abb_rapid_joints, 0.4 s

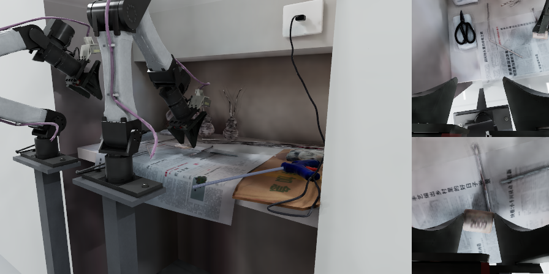R joints 16 89 47 -18 15 21, 325 -114 44, 54 -11 -84, -16 -99 2, 57. L joints 5 22 43 -56 11 7, 163 160 202, 82 -12 -56, -15 -99 0, 87. Camera -408 -727 258, 79 58 -20, 59 -81 0
T_ROB_R: MoveAbsJ [16.0,88.8,46.8,-17.8,14.5,20.6], vmax, fine, tool0;
T_ROB_R: g_MoveTo 56.9;
T_ROB_L: MoveAbsJ [4.6,22.5,43.5,-56.0,10.5,7.4], vmax, fine, tool0;
T_ROB_L: g_MoveTo 87.0;

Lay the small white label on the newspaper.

T_ROB_R: MoveAbsJ [21.7,91.1,46.1,-15.1,19.9,29.5], vmax, fine, tool0;
T_ROB_R: g_MoveTo 44.9;
